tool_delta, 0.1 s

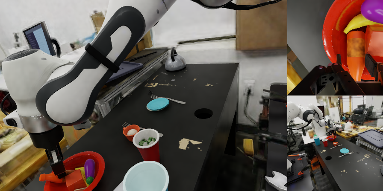R -340 378 367, -19 98 0, 52 10 -85, 45. Camera 445, -11 46 88, 97 22 0

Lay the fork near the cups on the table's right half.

R505501483500500501499
